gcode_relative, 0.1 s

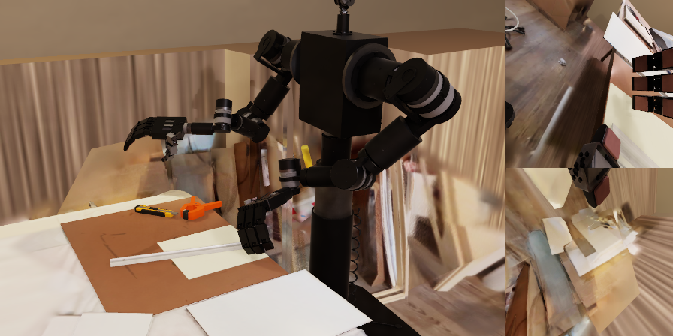R 616 -486 135, 75 15 -64, 16 -99 -5, 117, tips -38 84 166, 68 210 227, 64 238 202, 63 257 170. L 495 217 23, 81 -9 -58, -16 -98 -8, 76, tips -24 -98 156, -11 -174 183, -16 -199 160, -17 -215 129. Base. Camera 1194 1673 878, -40 -85 -34, -90 43 0

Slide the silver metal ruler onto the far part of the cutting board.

T2 G91 G1 X0.1 Y0.0 Z0.3 A0.0 B0.0 C0.0 S75.0
